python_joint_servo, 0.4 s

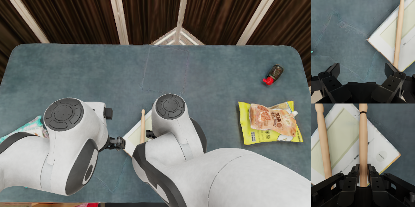R joints 38 5 -10 -149 2 153 -21, 384 -45 83, -1 0 -100, 5 -100 0, 15. L joints -1 -27 -18 -164 -12 138 -56, 325 151 171, 0 0 -100, 5 -100 0, 85. Camera 212 -16 858, 37 1 -93, 5 -100 1
right.servo_j([0.665, 0.080, -0.170, -2.608, 0.027, 2.676, -0.366])
right.gripper.move(0.015)
left.servo_j([-0.026, -0.468, -0.306, -2.865, -0.209, 2.403, -0.977])
left.gripper.move(0.085)

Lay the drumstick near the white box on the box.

right.servo_j([0.667, 0.143, -0.160, -2.586, 0.057, 2.723, -0.377])
right.gripper.move(0.000)
